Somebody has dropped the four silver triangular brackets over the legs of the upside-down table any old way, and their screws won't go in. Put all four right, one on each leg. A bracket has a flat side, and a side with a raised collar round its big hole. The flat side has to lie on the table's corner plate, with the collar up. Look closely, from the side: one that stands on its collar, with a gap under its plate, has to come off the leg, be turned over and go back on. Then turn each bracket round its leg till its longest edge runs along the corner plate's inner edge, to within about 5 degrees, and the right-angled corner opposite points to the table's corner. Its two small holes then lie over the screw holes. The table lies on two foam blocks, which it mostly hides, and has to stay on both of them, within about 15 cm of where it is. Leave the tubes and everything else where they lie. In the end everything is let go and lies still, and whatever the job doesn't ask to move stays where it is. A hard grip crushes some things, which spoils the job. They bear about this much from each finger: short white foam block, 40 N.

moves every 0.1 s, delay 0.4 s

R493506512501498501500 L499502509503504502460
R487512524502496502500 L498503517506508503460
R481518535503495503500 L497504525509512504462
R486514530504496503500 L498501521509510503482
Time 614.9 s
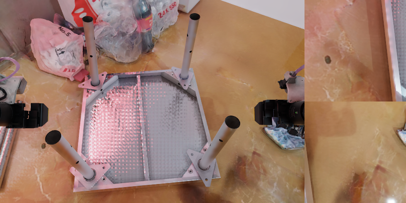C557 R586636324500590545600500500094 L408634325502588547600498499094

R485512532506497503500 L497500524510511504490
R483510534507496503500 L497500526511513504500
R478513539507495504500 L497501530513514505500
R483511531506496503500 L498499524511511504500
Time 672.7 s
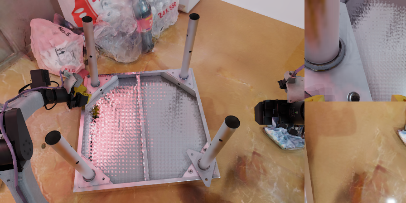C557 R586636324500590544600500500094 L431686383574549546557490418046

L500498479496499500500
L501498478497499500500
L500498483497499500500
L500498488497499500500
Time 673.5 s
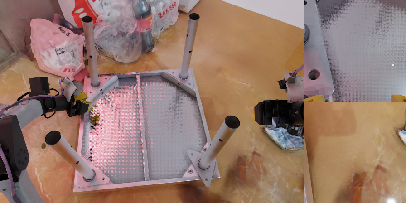C557 R586636324500590544600500500094 L433686374575549545556489418046

L485460512
L491457515
L495472508
L497486500
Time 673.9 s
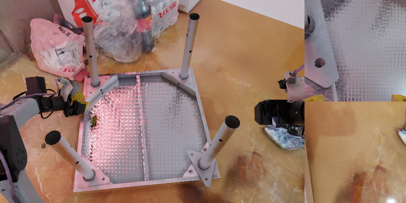C557 R586636324500590544600500500094 L430685373574551544557486419046

L499498494497501499500
L499499495
L498496497
L497495498
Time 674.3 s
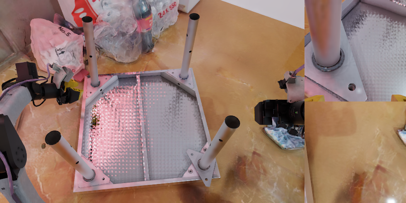C557 R586636324500590544600500500094 L427673379573550546558489419046

L498495498
L497494499
L497494499
L498494499
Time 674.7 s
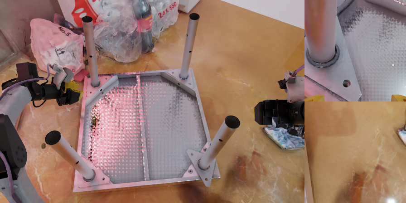C557 R586636324500590544600500500094 L427674378574551544558486419046

L497494499
L497494499
L497494499
L497494499
L497494499
L497494500
L498494500
L499494501
L500495501
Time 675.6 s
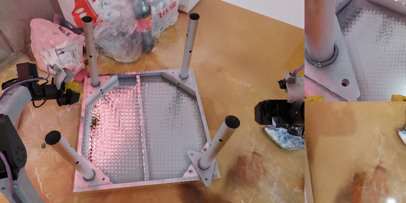C557 R586636324500590544600500500094 L427674378574551544557486419046

L500494501
L500495501
L500495501
L500494501
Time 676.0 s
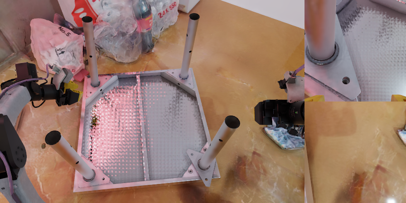C557 R586636324500590544600500500094 L426674377574552543557486419046

L500494501
L500495501
L513477495498497498491
L527460489495494497491
L537444482493491496494
L544432476492490496500
L543432473492488495500
L538441472489485495500
L537449470488484494500
L538454469487483494500
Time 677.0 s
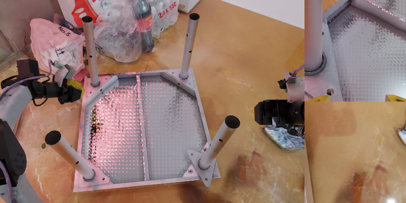C557 R586636324500590544600500500094 L433665375573552544560482422038

L540455469488483493500
L541456469489482493500
L536461473491483493500
L531464477493483493500
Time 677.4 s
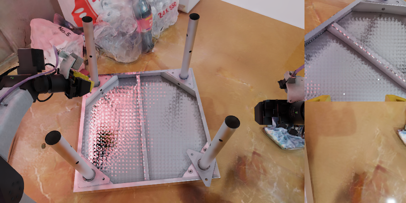C557 R586636324500590544600500500094 L445647367571552547565476428038

L526465481495484494500
L515472488498486495500
L516472487499487495500
L520472484499487494500
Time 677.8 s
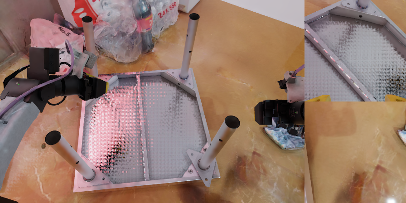C557 R586636324500590544600500500094 L462635355569555548571464440038

L526469480500486493500
L520471485502489493500
L518471486503487492500
L520473487503485490500
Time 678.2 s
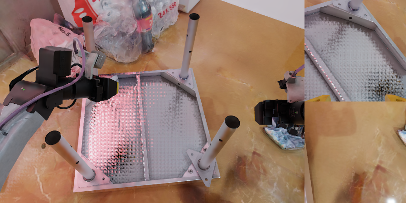C557 R586636324500590544600500500094 L470630350566556550575458449038

L527473484502484489500
L521476487503488490500
L518483490503486489500
L519488491503484488500
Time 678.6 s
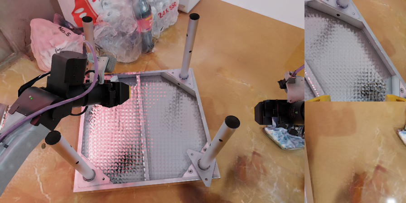C557 R586636324500590544600500500094 L479627343564556552577453456038

L527490486503483486500
L521486489504487487500
L517486493505485485500
L517488493505484484500
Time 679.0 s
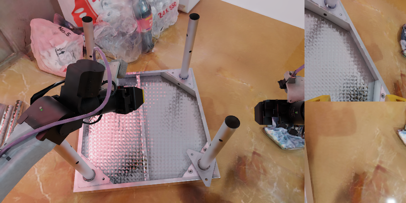C557 R586636324500590544600500500094 L488625336564554556577448462038

L524492488505483482500
L519488490505487485500
L516490494505486483500
L516493495505484481500
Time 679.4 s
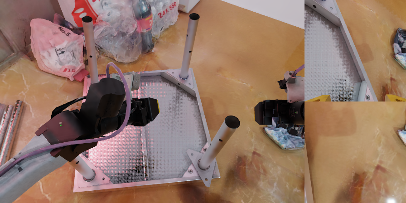C557 R586636324500590544600500500094 L497628330563552558576443468038

L522502489504484480500
L517496490504487483500
L515497493504486482500
L515502493504485480500
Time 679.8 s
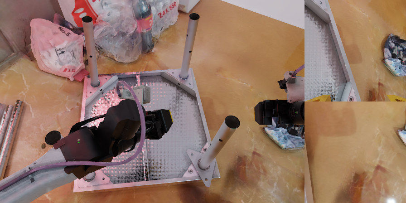C557 R586636324500590544600500500094 L505631324563546563573437474038

L519512488503484480500
L515507490503488483500
L513504492503487481500
L511503491504485478500
